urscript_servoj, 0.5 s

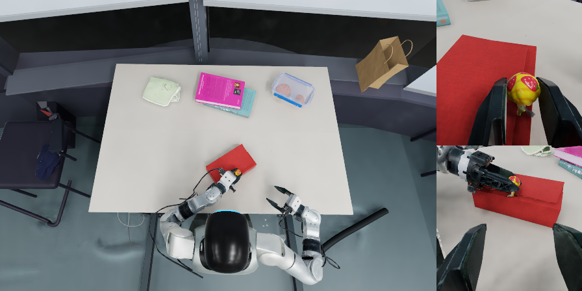R joints 27 -51 -16 -8 49 -15 66, 188 -201 122, 55 82 -17, 83 -56 -1, 54. L joints -27 27 -46 -24 -36 30 17, 285 -65 77, 67 -68 -29, -71 -71 2, 23. Camera 57 32 1079, 33 -1 -94, 2 -100 1
servoj([0.4642, -0.8864, -0.2843, -0.1419, 0.8474, -0.2611, 1.1544]) # right
rq_move(91) # right
servoj([-0.4780, 0.4630, -0.8027, -0.4166, -0.6326, 0.5248, 0.3033]) # left
rq_move(183) # left

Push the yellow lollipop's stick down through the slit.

rq_move(90) # right
servoj([-0.4563, 0.4611, -0.8304, -0.3539, -0.5833, 0.4419, 0.2704]) # left
rq_move(219) # left
